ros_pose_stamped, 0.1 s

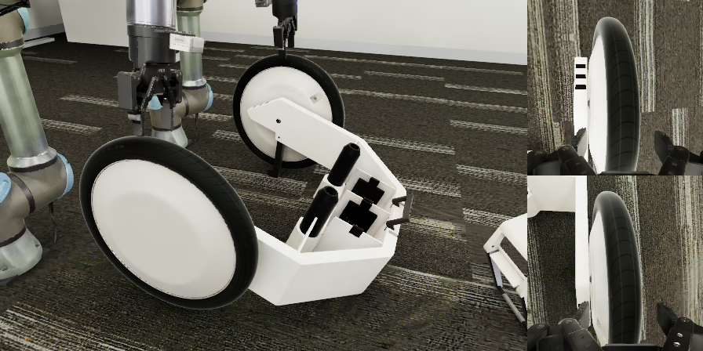R 481 -355 433, -1 -20 -98, -4 -98 20, 75. L 509 340 432, 1 21 -98, 4 98 21, 76. Camera 888 -900 707, -30 82 -49, 94 35 0
right_pose: {position: {x: 0.4809, y: -0.3552, z: 0.4334}, orientation: {x: 0.995, y: -0.020, z: -0.001, w: 0.101}}
right_gripper: {position: 0.0754}
left_pose: {position: {x: 0.5089, y: 0.3396, z: 0.4323}, orientation: {x: 0.021, y: 0.994, z: 0.104, w: 0.005}}
left_gripper: {position: 0.0763}

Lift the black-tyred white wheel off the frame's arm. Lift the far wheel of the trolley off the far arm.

right_pose: {position: {x: 0.4791, y: -0.3611, z: 0.3939}, orientation: {x: 0.995, y: -0.020, z: 0.000, w: 0.100}}
right_gripper: {position: 0.0756}
left_pose: {position: {x: 0.5091, y: 0.3444, z: 0.3937}, orientation: {x: 0.021, y: 0.994, z: 0.104, w: 0.006}}
left_gripper: {position: 0.0764}
